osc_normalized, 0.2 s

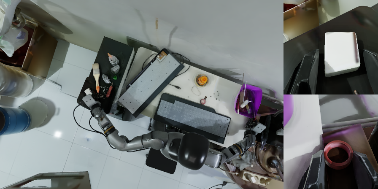R 305 -424 12, 87 -16 -47, -18 -98 0, 28. L 87 590 145, 52 72 -46, 81 -58 1, 45. Camera 75 248 1243, 10 5 -99, 35 -94 -1

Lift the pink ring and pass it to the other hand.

[0.000, 0.001, 0.003, 0.000, 0.000, 0.000, 1.00, 0.003, -0.002, 0.002, 0.000, 0.000, 0.000, -0.12]
